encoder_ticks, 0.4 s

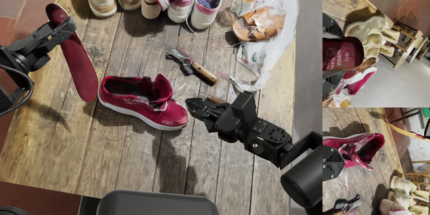R joints -4 -47 0 -147 -56 67 17, 377 -74 145, 40 73 -55, 86 -51 -5, 0. L joints 47 75 44 -141 119 5 33, 482 276 243, 89 -25 -38, 0 -84 55, 59. Camera 144 30 859, 28 -4 -96, 16 -98 8
2004,1508,2043,372,1414,2810,2246,0,2585,2902,2547,447,3408,2104,2419,59

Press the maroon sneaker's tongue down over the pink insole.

2004,1508,2043,372,1414,2810,2246,0,2592,2867,2362,338,3261,1804,2429,19
